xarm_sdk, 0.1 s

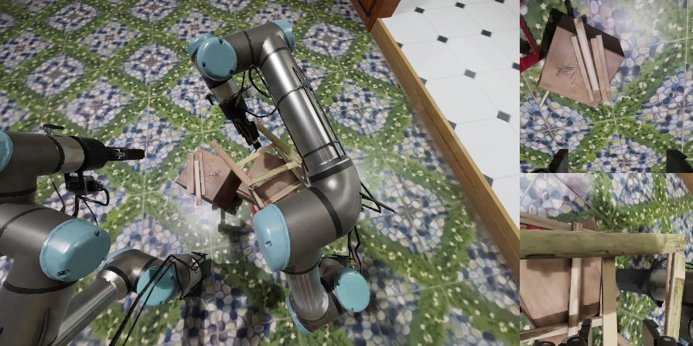R 454 11 239, -46 -41 -79, -62 -48 62, 50. L 375 377 314, 47 1 -88, 1 100 2, 87. Camera 132 -22 799, 36 2 -93, 2 -100 -1
right.set_servo_cartesian([453.9, 10.8, 239.0, 141.8, -1.8, -50.7])
right.set_gripper_position(482)
left.set_servo_cartesian([375.1, 377.1, 314.3, 178.7, 27.9, 179.1])
left.set_gripper_position(848)

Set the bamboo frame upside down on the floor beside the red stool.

right.set_servo_cartesian([449.0, 6.8, 221.9, 132.4, -0.7, -49.9])
